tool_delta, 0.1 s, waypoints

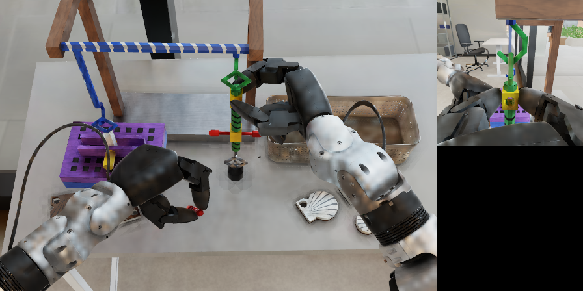R 10 489 395, -100 1 5, 5 -1 100, 16, tips -19 88 122, -17 111 114, -53 60 56. L -47 609 298, 53 84 -14, 63 -28 72, 5, tips 0 76 124, -1 88 127, 42 40 58. Camera 702, -2 83 55, 100 2 0

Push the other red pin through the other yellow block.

R500500500501500500484i500500500 L496505475487476489495t500500500i500500500
